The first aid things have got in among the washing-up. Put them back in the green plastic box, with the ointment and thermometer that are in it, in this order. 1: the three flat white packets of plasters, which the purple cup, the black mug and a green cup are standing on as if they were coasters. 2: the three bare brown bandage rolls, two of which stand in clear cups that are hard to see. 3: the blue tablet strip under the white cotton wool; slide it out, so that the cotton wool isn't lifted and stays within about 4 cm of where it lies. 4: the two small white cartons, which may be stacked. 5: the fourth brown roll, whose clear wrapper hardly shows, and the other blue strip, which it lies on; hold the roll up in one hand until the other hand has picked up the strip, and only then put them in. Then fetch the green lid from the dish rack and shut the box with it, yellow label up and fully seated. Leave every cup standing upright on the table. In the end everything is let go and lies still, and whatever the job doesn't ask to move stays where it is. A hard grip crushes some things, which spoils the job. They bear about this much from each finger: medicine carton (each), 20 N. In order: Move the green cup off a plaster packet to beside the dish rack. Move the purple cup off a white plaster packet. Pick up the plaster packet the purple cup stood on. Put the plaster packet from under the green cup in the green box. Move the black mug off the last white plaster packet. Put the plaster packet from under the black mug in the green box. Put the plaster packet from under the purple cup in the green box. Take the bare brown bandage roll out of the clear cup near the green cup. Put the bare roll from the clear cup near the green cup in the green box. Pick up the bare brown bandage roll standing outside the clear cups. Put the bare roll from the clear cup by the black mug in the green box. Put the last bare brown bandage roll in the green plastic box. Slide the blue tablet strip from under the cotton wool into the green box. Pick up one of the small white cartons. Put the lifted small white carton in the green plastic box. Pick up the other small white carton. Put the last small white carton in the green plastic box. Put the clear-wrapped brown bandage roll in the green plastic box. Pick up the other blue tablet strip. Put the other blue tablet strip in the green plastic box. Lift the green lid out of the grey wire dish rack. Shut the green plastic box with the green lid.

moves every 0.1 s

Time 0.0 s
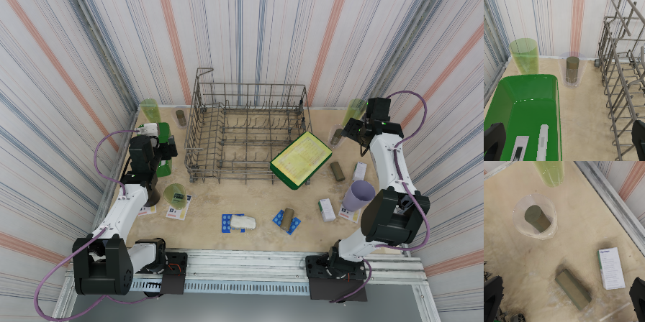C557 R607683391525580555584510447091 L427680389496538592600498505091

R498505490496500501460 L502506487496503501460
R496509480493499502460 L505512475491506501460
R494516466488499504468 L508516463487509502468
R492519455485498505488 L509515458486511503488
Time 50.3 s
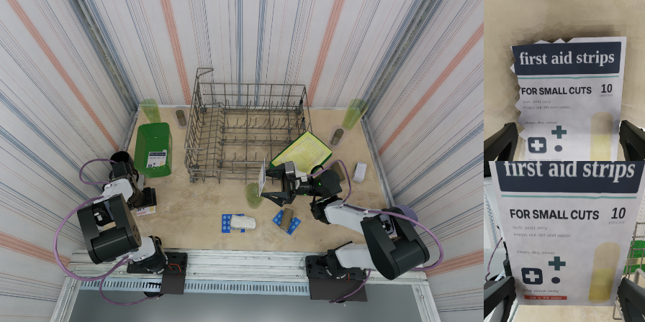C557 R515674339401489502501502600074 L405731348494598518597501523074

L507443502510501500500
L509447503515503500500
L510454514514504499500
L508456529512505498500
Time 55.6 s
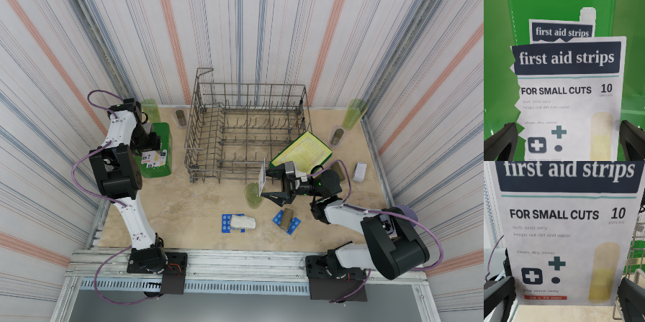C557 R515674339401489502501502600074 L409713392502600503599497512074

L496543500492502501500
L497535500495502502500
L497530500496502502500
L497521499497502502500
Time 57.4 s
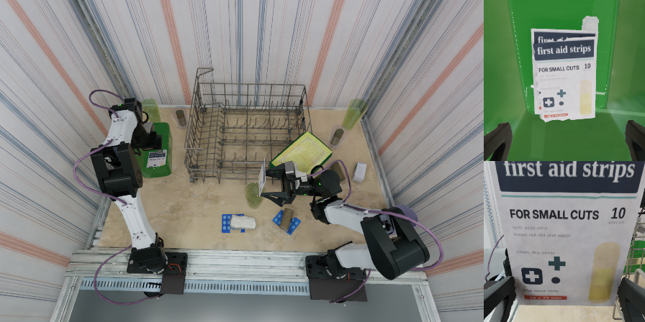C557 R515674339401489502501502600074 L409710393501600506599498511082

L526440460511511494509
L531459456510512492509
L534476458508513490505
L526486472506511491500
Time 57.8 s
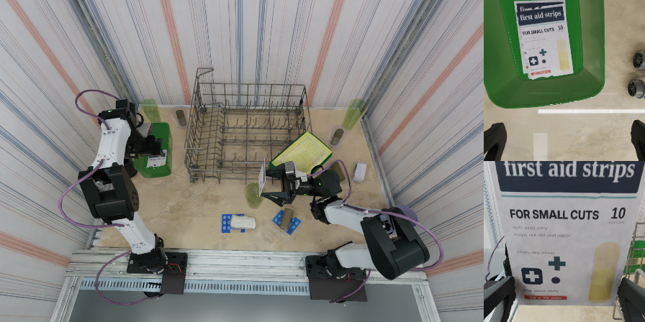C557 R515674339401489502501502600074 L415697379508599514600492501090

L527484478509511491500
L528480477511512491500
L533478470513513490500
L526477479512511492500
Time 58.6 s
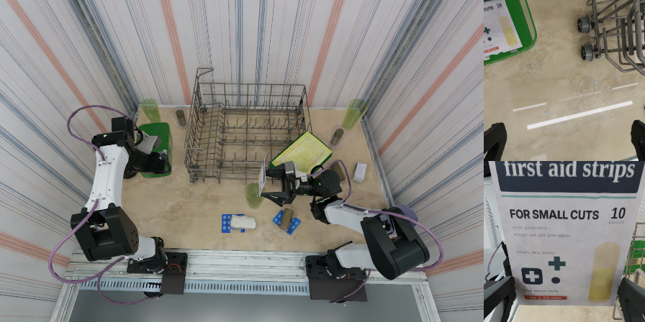C557 R515674339401489502501502600074 L429690362525594525596480482090

L529479478512512491500
L531481475512513490500
L535482468511514489500
L538477466513515488500
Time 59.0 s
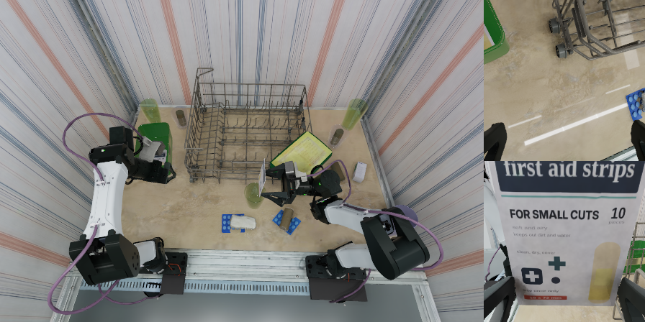C557 R515674339401489502501502600074 L434687355532589531593476472090

L541476467513516487500
L538480469511515487500
L539480470511516487500
L541479471512516486500
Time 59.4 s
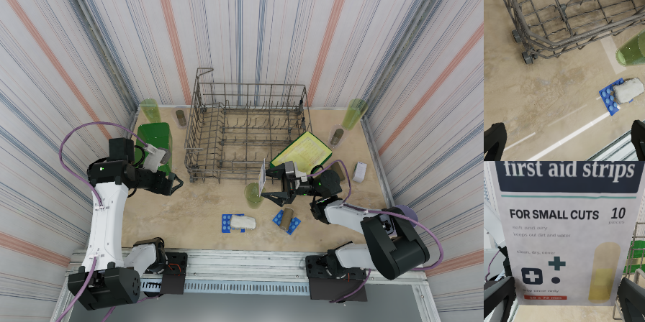C557 R515674339401489502501502600074 L445681345546581537585472456090

L536480475511514488500
L538479477512515487500
L540477479512515486500
L535480483511513487500
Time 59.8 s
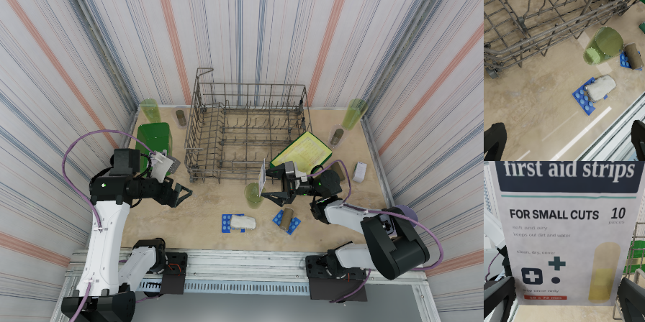C557 R515674339401489502501502600074 L455677337559572536574469441090

L536475488513512486500
L538472492515512485500
L534475495513511487500
L536471499515511486500
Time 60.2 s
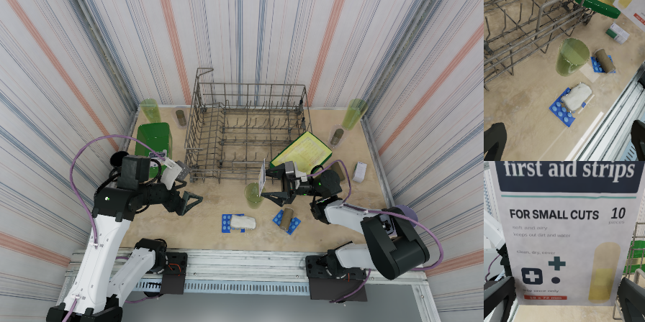C557 R515674339401489502501502600074 L465673333570563535563469429090

L538468504516511484500
L533472504514510486500
L533469509515510486500
L536465512518511484500
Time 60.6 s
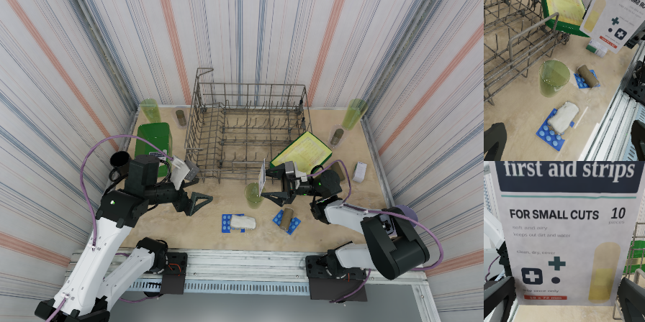C557 R515674339401489502501502600074 L475668332579552532551471419090

L531469511516509486500
L534469512516511486500
L537466515517512485500
L532469512515511486500
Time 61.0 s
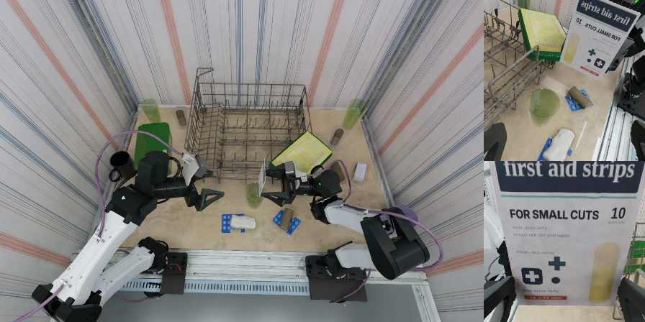C557 R515674339401489502501502600074 L485664335587541528540475412090

L535468512516513485500
L537464511518514484500
L532466507517513485500
L531468505518513485500
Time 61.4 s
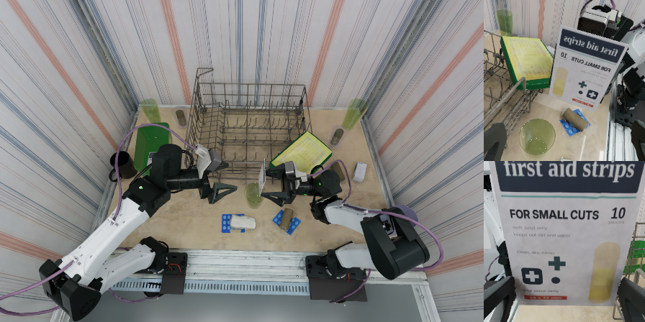C557 R515674339401489502501502600074 L495661339593530521528480406090

L529473505517512485500
L529473502517513485500
L525477501516512486500
L520480499515510487500
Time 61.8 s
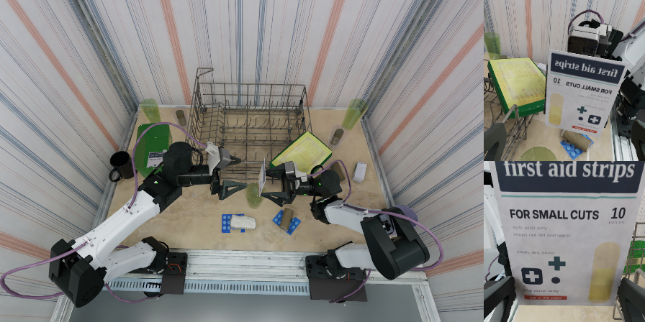C557 R515674339401489502501502600074 L503660341597520514517487402090

L517482497513509489500
L514484496512508490500
L512485496510507491500
L510487496509506492500
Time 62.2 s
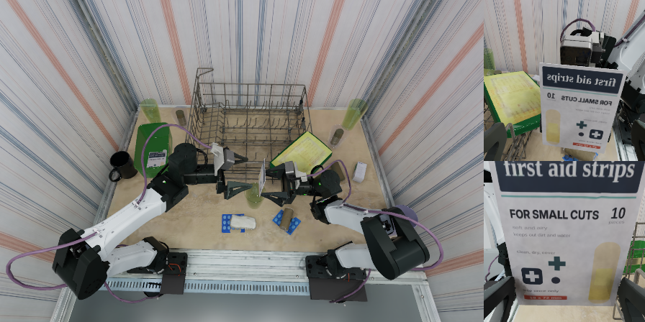C557 R515674339401489502501502600074 L507660341599514510511493401090

L510488496509506492500
L510489497508506492500
L508489497507505493500
L505488496506504494500
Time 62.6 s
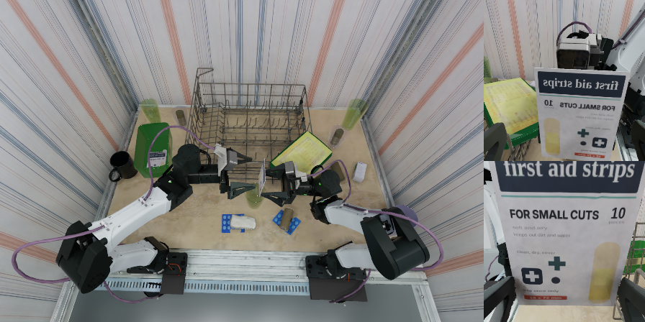C557 R515674339401489502501502600074 L509660341599511507508496400090

L503486495505503495500
L502487495505503496500
L501489496504503496500
L501489496504502496500
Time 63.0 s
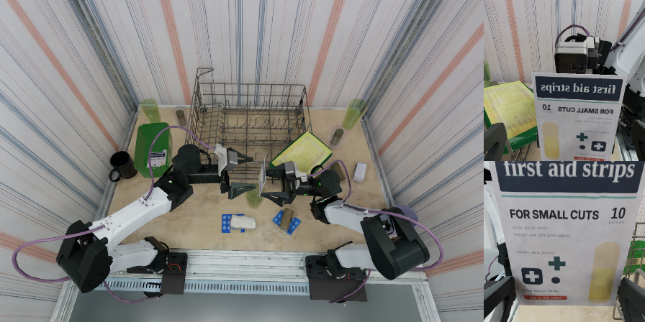C557 R515674339401489502501502600074 L510660341599510507507497400090

L501489497504502496500
L501490497503502497500
L501490497503502497500
L501491497503502497500
L501490497503502497500
L501491497503502497500
L501491497503502497500
L501490497503502497500
L501491497503502497500
L501491497503502497500
L501490497503502497500
L501490497503502497500
L501491497503502497500
L501491497503502497500
L501491497503502497500
L500491497503502497500
L501490497503502497500
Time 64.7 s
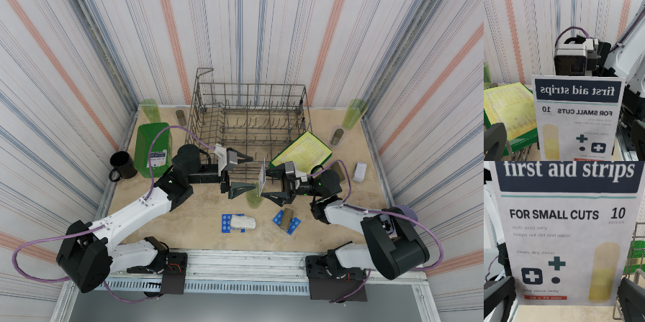C557 R515674339401489502501502600074 L510659341599509506507498400090

L501491497503502497500
L500492497503502497500
L500492497503502497500
L500492497502502498500
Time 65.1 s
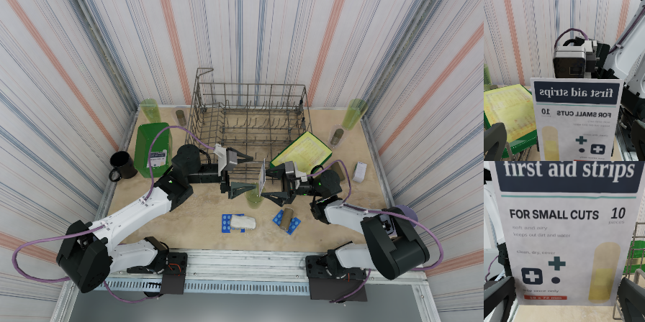C557 R515674339401489502501502600074 L510659341599508506506498400090

L500493498502502498500
L500493498502501498500
L500493498502501498500
L500493498
L504490497502502498500
L508487496502504498500
L512490496502504498500
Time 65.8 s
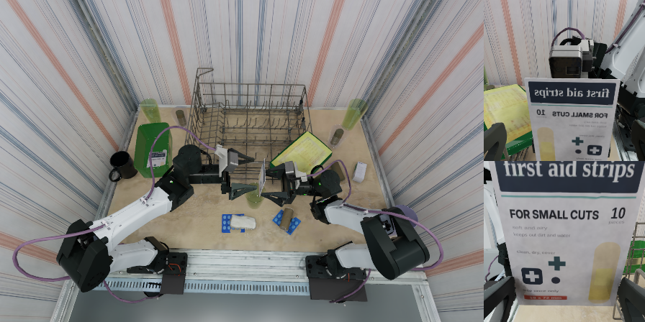C557 R515674339401489502501502600074 L511660340600509504504497400090

L514491498502504497500
L513490499503504497500
L511488501504503496500
L510485501505503495500
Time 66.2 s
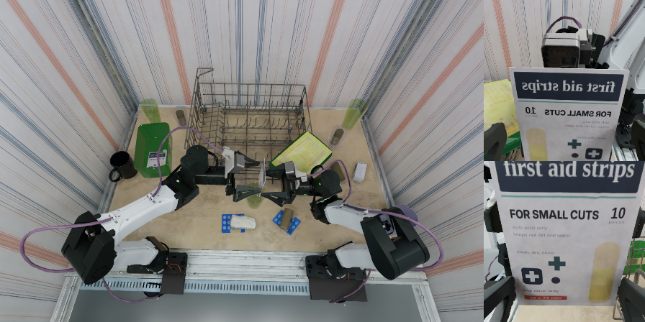C557 R515674339401489502501502600074 L514663339599511500501495400090

L510483500506503495500
L510483500506503495500
L510483500505503495500
L508482501505502495500
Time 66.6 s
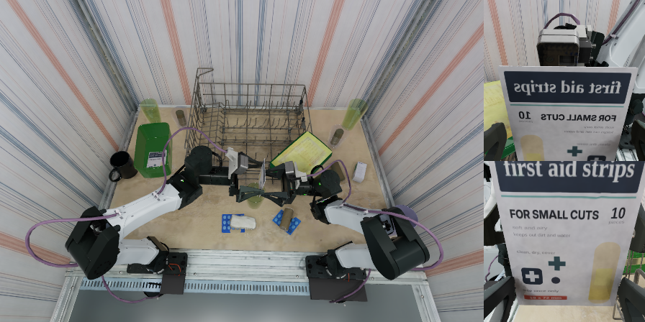C557 R515674339401489502501502600074 L517665339599511498499495400090

L505481500505502495500
L503480500505501495500
L503479501506501495500
L503480501505501495500
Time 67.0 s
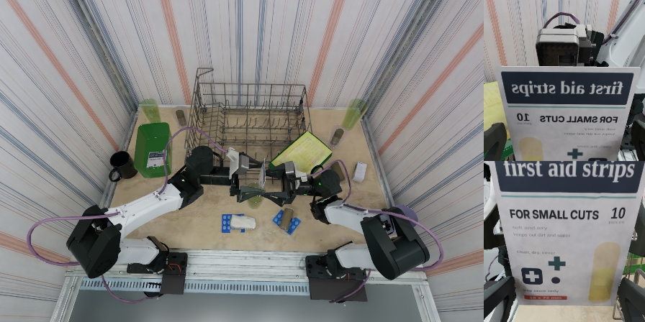C557 R515674339401489502501502600074 L517665339599511498499495400090

L503480501505501495500
L503480500505501495500
L503481501505501495500
L503481501505501495500
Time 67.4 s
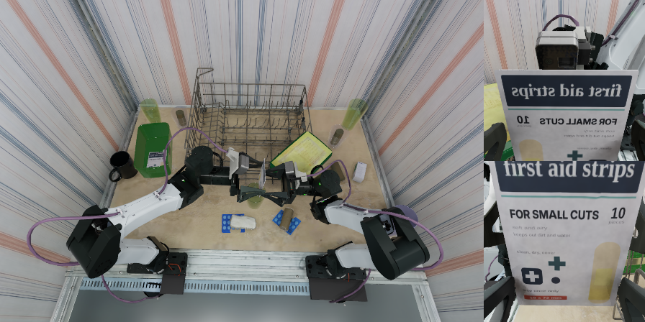C557 R515674339401489502501502600074 L517664339599510498498496400090

L502482501504501496500
L502482500504501496500
L502482500504501496500
L502483501504501496500
L502482501504501496500
L502482500504501496500
L502482500504501496500
L502482501504501496500
L502483501504501496500
L502483500504501496500
L502483500504501496500
L502483500504501496500
L502483501504501496500
L502482501504501496500
